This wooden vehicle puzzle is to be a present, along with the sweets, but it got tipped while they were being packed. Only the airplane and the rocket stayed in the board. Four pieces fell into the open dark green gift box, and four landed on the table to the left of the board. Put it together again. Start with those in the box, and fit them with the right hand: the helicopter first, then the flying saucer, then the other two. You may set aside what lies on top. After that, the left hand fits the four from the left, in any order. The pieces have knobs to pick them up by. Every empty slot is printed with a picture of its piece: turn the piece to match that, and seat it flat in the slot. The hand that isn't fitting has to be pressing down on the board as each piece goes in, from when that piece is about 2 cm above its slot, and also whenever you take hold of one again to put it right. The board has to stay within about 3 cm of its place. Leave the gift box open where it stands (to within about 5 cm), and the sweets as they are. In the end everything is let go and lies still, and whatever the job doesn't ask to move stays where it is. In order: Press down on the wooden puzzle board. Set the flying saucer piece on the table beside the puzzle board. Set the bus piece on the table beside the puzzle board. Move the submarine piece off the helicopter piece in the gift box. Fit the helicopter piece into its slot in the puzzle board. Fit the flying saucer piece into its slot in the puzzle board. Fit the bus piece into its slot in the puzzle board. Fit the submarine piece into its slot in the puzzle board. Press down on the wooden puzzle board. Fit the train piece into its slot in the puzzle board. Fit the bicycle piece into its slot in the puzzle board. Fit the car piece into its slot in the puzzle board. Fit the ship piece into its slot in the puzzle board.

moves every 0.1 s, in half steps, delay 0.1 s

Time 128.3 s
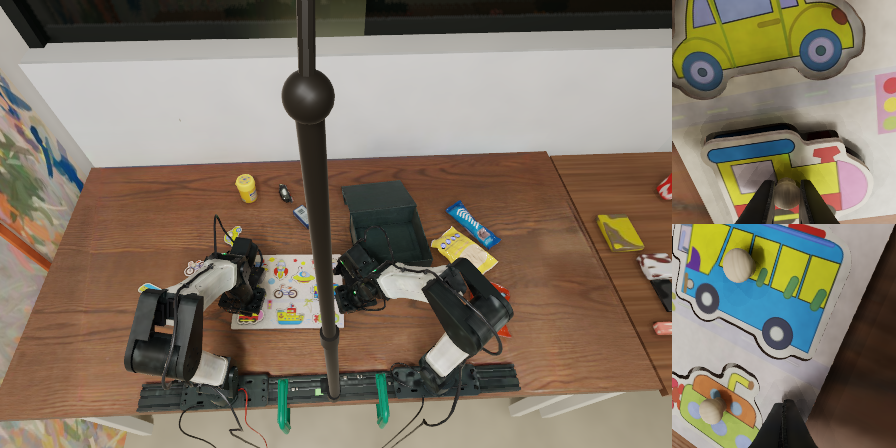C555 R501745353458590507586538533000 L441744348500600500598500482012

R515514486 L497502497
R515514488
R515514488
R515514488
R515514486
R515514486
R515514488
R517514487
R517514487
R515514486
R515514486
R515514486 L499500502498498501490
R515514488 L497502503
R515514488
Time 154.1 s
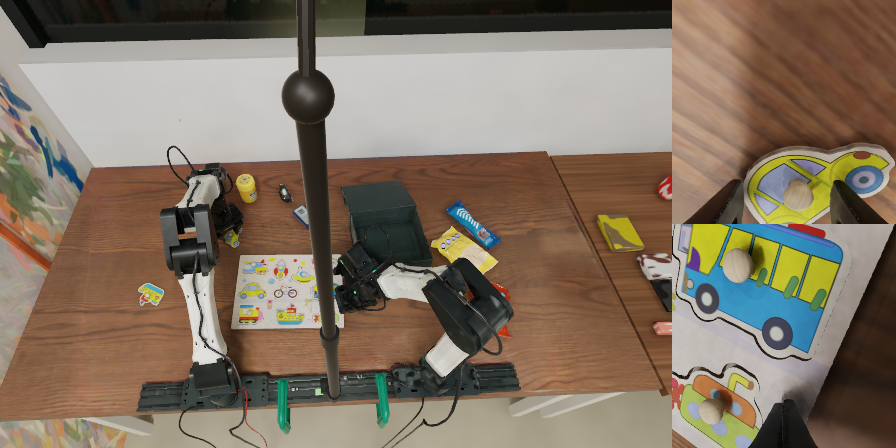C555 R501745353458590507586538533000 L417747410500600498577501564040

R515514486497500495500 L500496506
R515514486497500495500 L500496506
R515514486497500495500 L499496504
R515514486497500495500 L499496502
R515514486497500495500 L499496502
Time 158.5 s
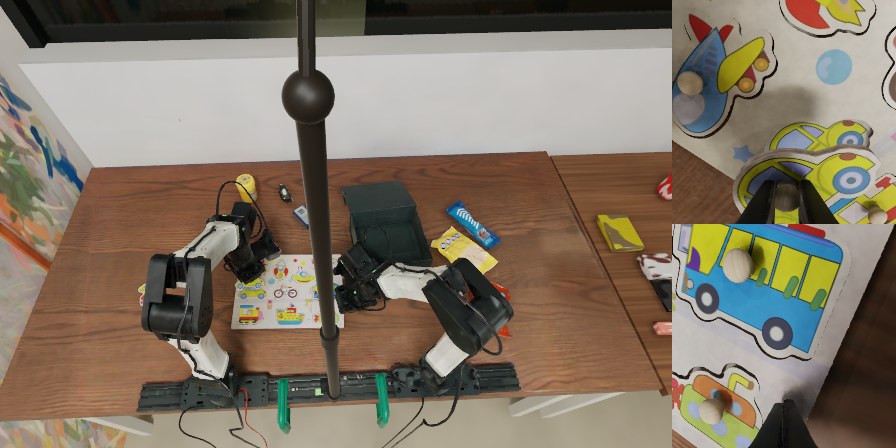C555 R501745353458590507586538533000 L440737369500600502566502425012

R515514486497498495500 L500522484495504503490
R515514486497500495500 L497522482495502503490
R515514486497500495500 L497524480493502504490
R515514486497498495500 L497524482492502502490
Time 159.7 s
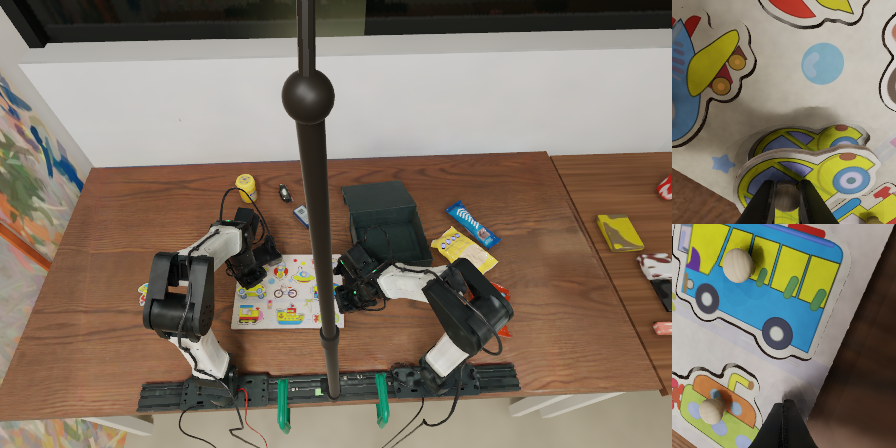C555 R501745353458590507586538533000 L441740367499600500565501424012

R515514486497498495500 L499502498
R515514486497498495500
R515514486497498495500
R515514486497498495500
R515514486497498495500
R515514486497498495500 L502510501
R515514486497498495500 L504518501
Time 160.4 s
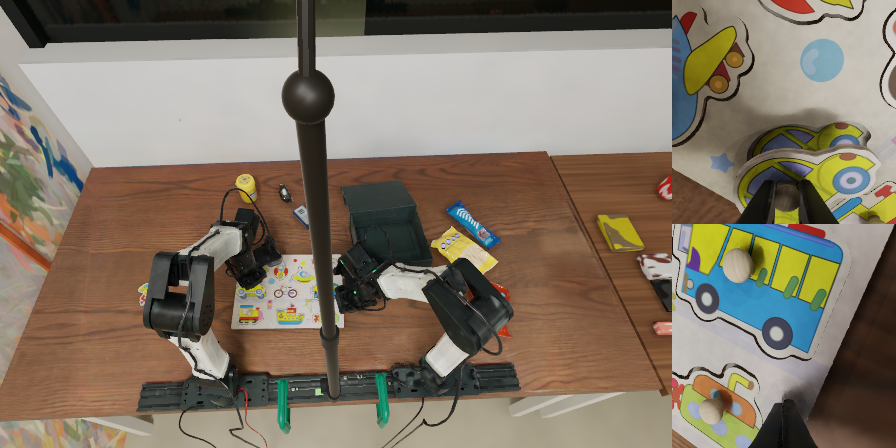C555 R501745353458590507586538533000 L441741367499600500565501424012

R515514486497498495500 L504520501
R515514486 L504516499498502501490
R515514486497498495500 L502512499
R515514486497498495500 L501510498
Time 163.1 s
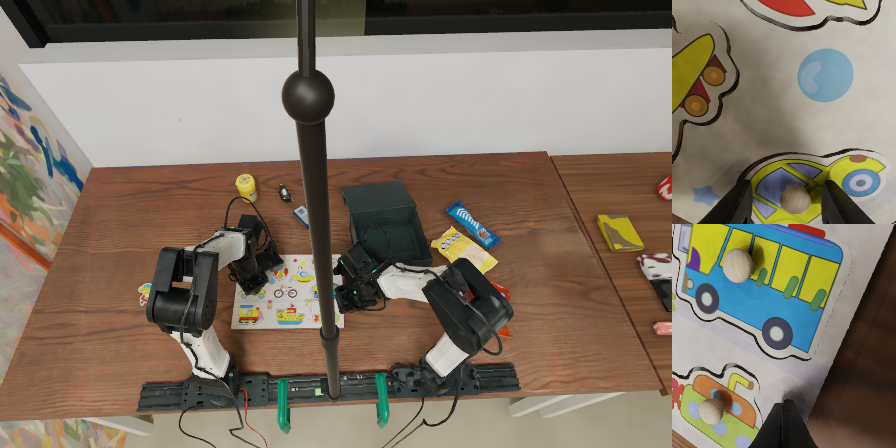C555 R501745353458590507586538533000 L441746366498600500564502423032

R515514486497498495500 L467412523512462497508
R515514486497500495500 L448404539519450495508
R515514486497498495500 L427428536517448495505
R515514486497498495500 L418454528514452496500
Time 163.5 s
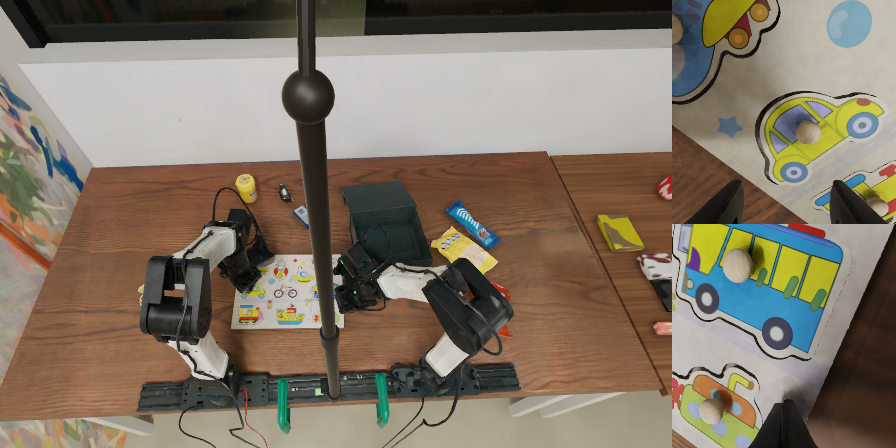C555 R501745353458590507586538533000 L435738365498600499575501434040

R515514486497498495500 L423472522510460497500
R515514486497498495500 L421474521508464498500
R515514486497498495500 L417476522508464498500
R515514486 L417478522508464498500
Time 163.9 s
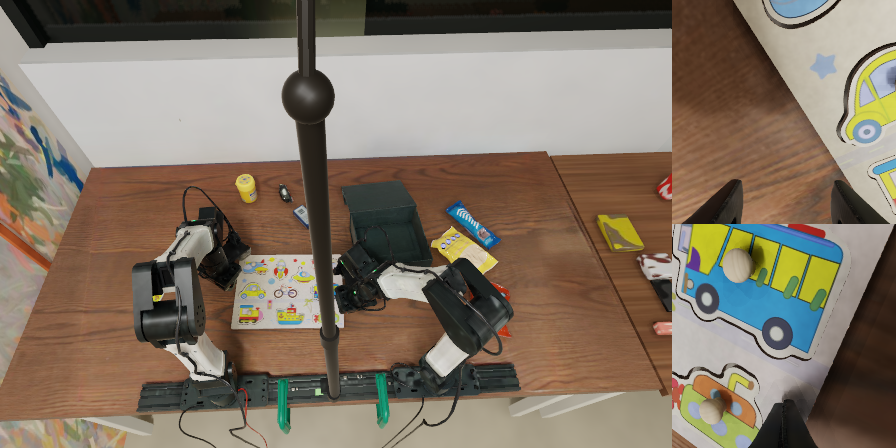C555 R501745353458590507586538533000 L422737365498600500587502451040

R515514486497498495500 L416482518506466498500
R515514486497500495500 L414480519506466498500
R515514486 L414480519506466498500
R515514486497498495500 L411480517508466498500
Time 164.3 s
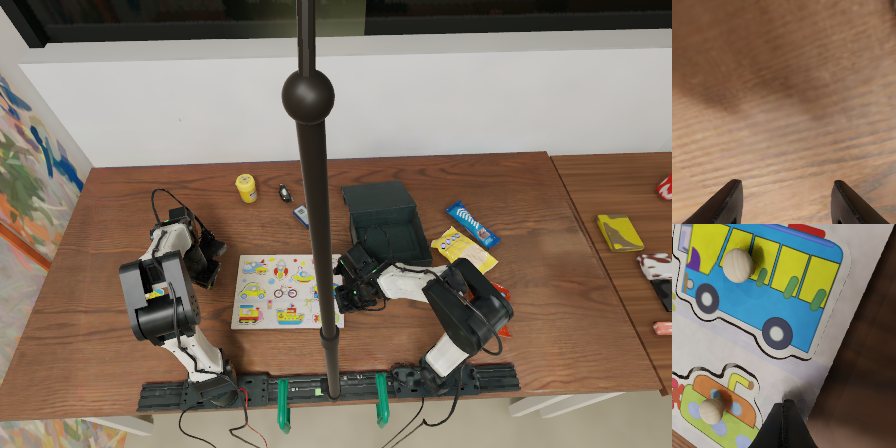C555 R501745353458590507586538533000 L409737365498600499595502468040

R515514486497498495500 L410480518508466498500
R515514486497498495500 L413480517508466498500
R515514486497500495500 L411480517508466498500
R515514486497498495500 L409480516508464498500
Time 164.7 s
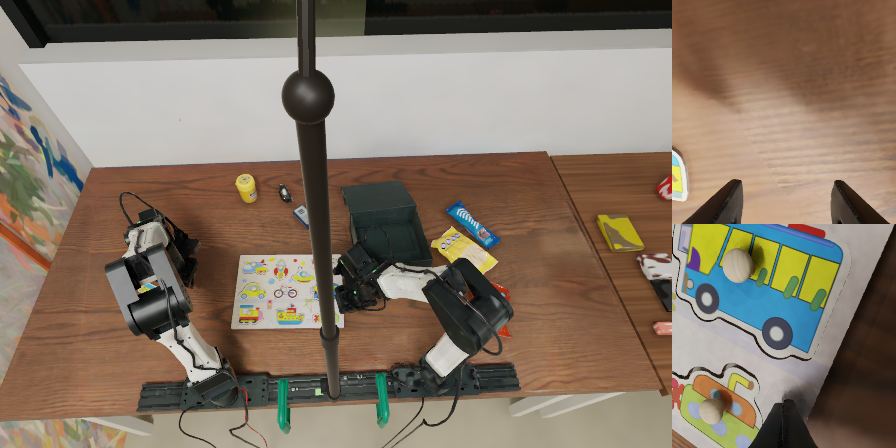C555 R501745353458590507586538533000 L395737365498600499599502485040

R515514486497498495500 L411480515508464500500
R515514486497498495500 L410484513508462500500
R515514486497498495500 L409486510508460498500
R515514486497498495500 L417488508506464498500
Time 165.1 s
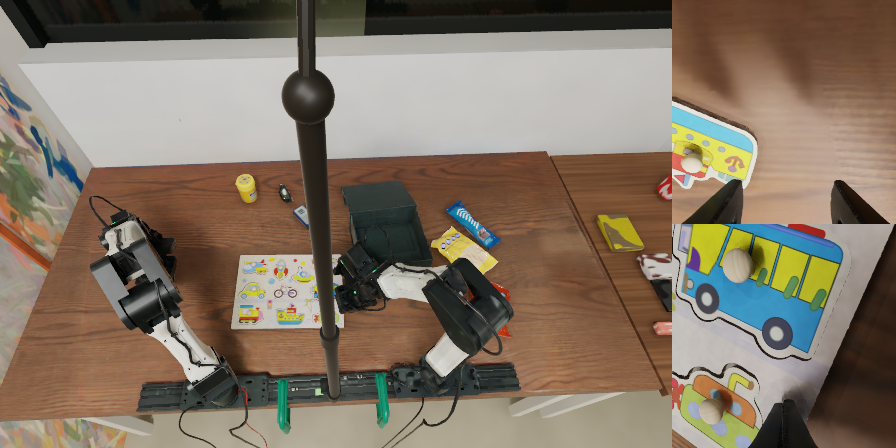C555 R501745353458590507586538533000 L382737365498600499600502502040

R515514486497498495500 L431502496506464498500
R515514486497498495500 L446512490506468498500
R515514486497498495500 L455518485506468498500
R515514486497498495500 L461518487506472498500
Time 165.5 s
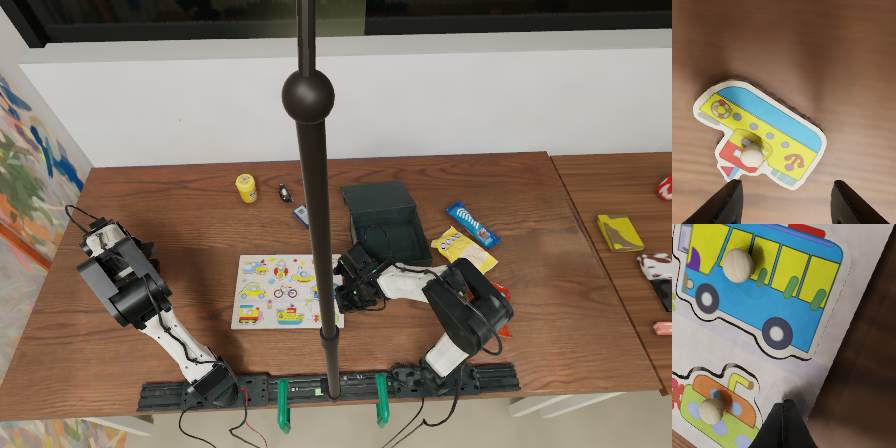C555 R501745353458590507586538533000 L372740362499600498598501518040

R515514486497498495500 L475514490503478497500
R515514486497500495500 L485518491503482495500
R515514486497500495500 L490520494503484495500
R515514486497498495500 L491520496503484495500
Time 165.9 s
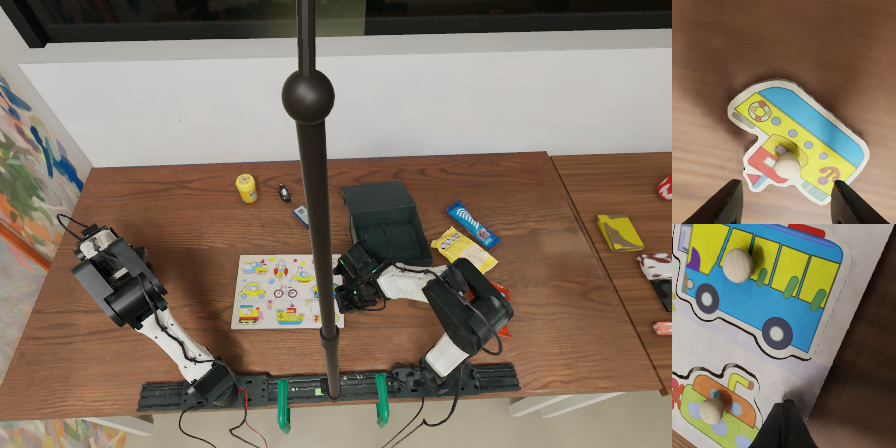C555 R501745353458590507586538533000 L369743360499600499597502525040

R515514486497498495500 L493516498503486495500
R515514486497500495500 L497512503503490497500
R515514486497498495500 L502510506503494497500
R515514486497498495500 L505510509503496497500
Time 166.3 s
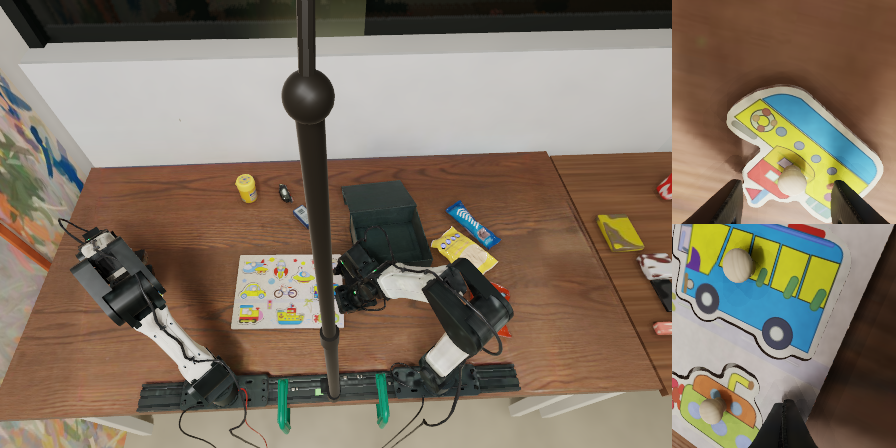C555 R501745353458590507586538533000 L368745360499600498596502528040

R515514486497500495500 L504508507503496495500
R515514486497498495500 L502504506503494495500
R515514486497498495500 L502502506503494497500
R515514486497498495500 L500500508503494497500
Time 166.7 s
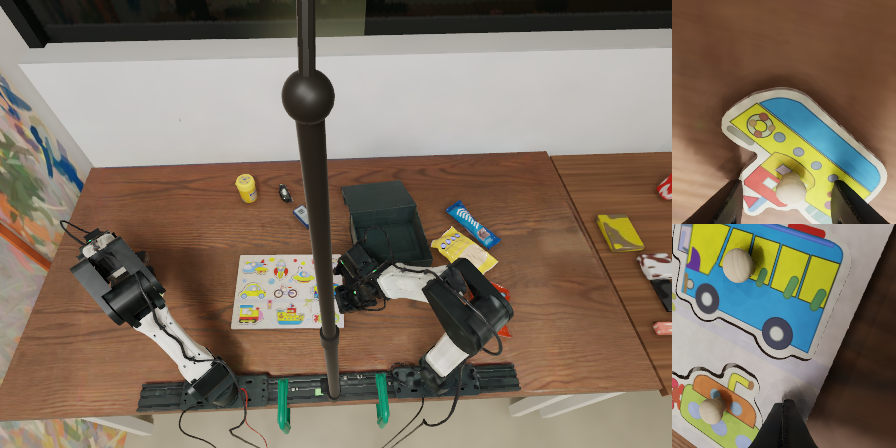C555 R501745353458590507586538533000 L369747360499600498596501528040

R515514486497498495500 L500498506503496497500
R515514486497498495500 L500498508503496497500
R515514486497500495500 L500498506
R515514486497498495500 L500498506
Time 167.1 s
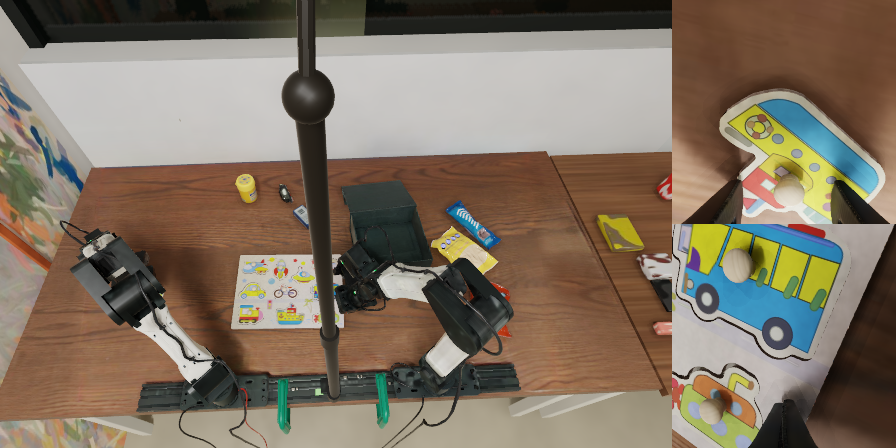C555 R501745353458590507586538533000 L369747360500600499596501529040

R515514486497498495500 L497498505
R515514486497498495500 L497498505
R515514486497498495500 L497498505
R515514486497498495500 L497498503
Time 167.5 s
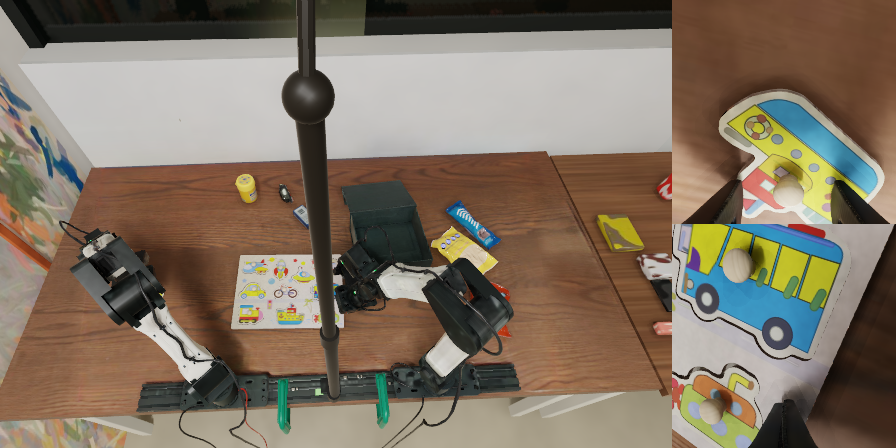C555 R501745353458590507586538533000 L369747361500600500595500530040

R515514486497498495500 L497498503
R515514486497498495500 L497498503
R515514486497498495500
R515514486497498495500
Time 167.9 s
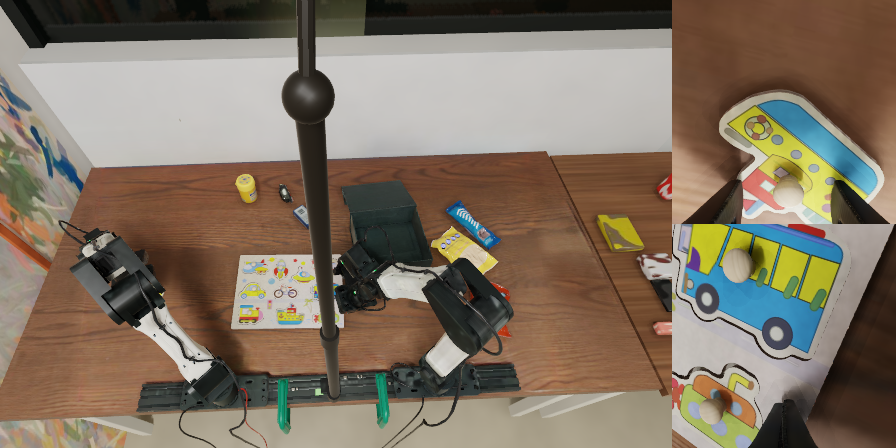C555 R501745353458590507586538533000 L369747361500600500595500530040

R515514486497498495500
R515514486497498495500 L498498501500500500460
R515514486497498495500 L498498501500500500460
R515514486 L499498498500500500484
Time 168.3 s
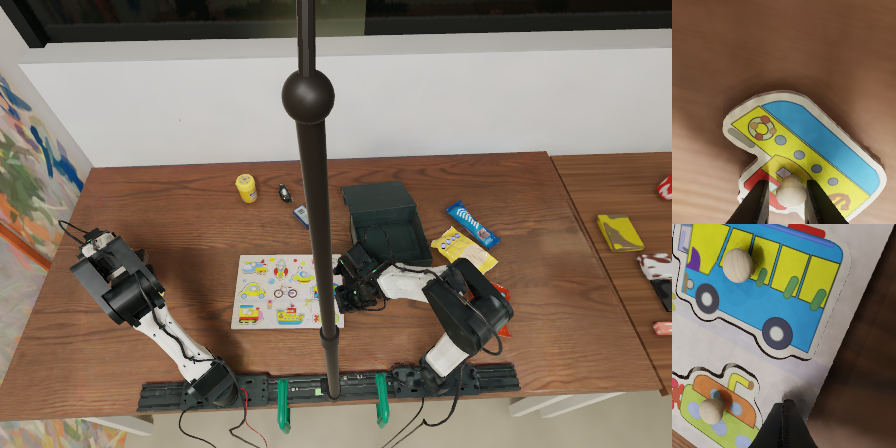C555 R501745353458590507586538533000 L369747361500600500595499530014

R515514486497500495500 L499498498501500502490
R515514486 L500498500501500502490
R515514486497498495500 L501498498498500501490
R515514486497498495500 L495468503501510504490
R515514486497500495500 L485438512507520511490
R515514486497498495500 L488426516509536512490
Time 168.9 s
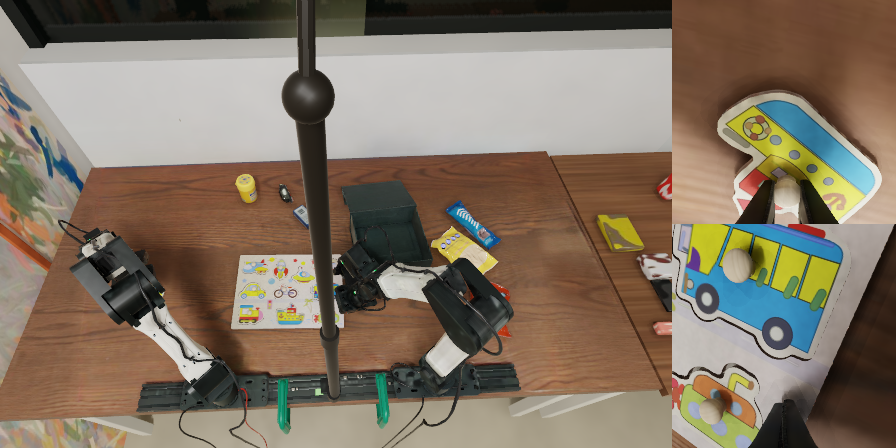C555 R501745353458590507586538533000 L369746361502600499596499529012

R515514486497498495500 L497418513509548512490
R515514486497498495500 L521430503506556509490
R515514486497498495500 L539448498503560505490
R515514486497498495500 L555464498503562505490
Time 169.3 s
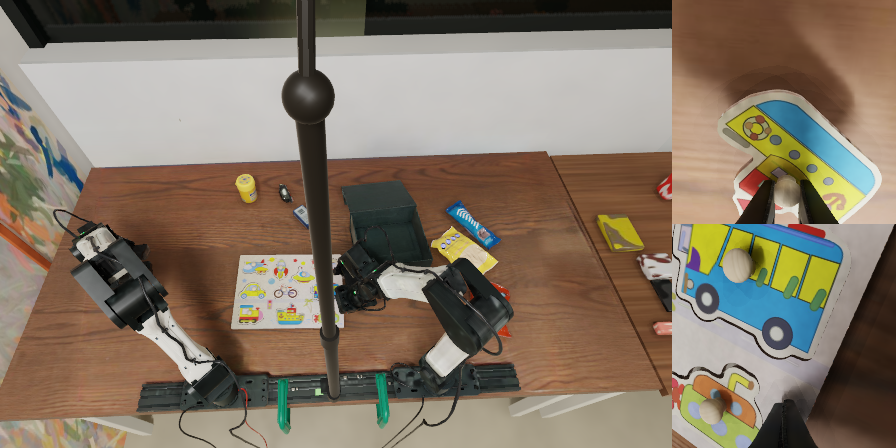C555 R501745353458590507586538533000 L370738361500600500600500510012

R515514486497498495500 L571480494501562504490
R515514486497498495500 L577486492501562504490
R515514486497498495500 L577488492501562504490
R515514486497500495500 L575488493503560505490
